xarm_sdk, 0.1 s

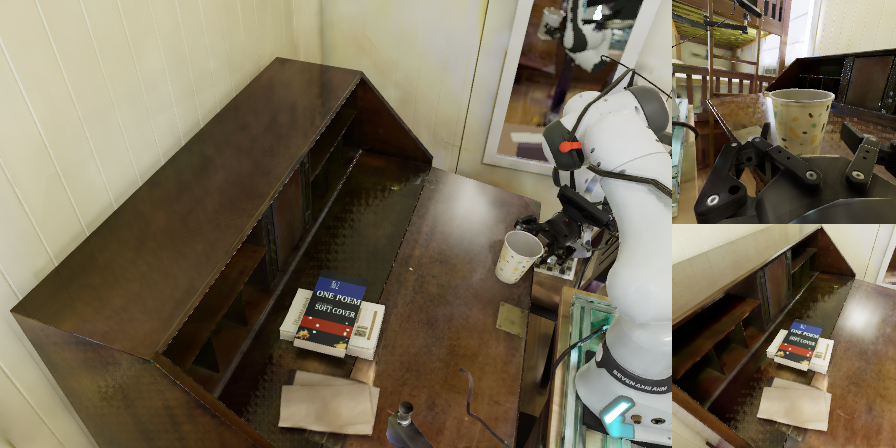R 207 -292 25, 54 84 9, 83 -55 11, 88. Camera 315 693 901, 27 -69 -67, -93 -37 0
arm.set_servo_cartesian([207.4, -292.4, 24.7, 50.5, -81.7, -173.6])
arm.set_gripper_position(850)

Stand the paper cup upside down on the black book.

arm.set_servo_cartesian([205.0, -294.8, 16.7, 45.2, -81.6, -168.3])
